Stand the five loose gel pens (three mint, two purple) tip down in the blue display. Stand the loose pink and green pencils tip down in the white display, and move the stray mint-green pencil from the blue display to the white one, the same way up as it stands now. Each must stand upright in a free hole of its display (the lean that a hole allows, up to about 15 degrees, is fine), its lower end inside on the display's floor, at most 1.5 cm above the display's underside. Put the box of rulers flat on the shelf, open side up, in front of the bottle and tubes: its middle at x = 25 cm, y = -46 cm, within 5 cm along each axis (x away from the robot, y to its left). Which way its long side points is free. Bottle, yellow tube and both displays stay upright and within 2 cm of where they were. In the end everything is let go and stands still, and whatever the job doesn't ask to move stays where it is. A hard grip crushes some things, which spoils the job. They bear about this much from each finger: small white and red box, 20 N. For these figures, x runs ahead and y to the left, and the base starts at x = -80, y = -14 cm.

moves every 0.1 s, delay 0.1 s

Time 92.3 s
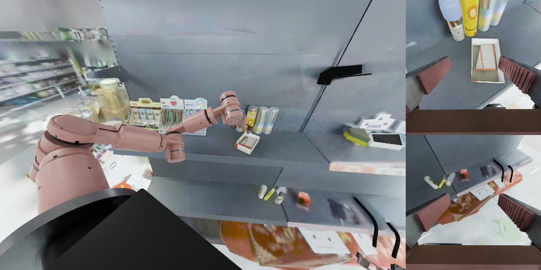C535 R673688291539569561583503444082e604630186 L556609414538576552581501441080e471582364 E534534

hold
hold
hold
hold
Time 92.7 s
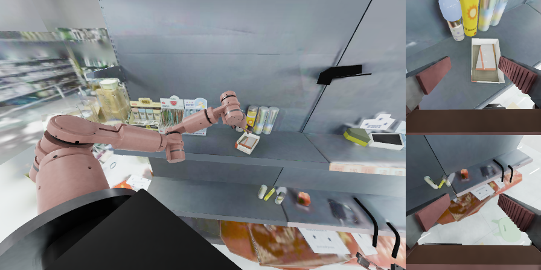C535 R673688291539569561583503444082e604630186 L556609414538576552581501441080e471582364 E534534

done
